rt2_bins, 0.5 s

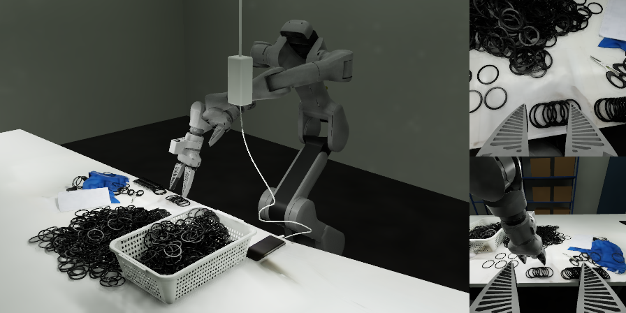R 335 -260 217, 92 0 -38, -1 -100 -2, 119. L 517 -203 61, 36 -8 -93, -14 -99 3, 78. Camera 1743 1194 879, -70 -62 -34, -66 75 0

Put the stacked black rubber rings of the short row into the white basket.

0 128 128 128 128 128 128 2 127 125 120 128 128 128 87
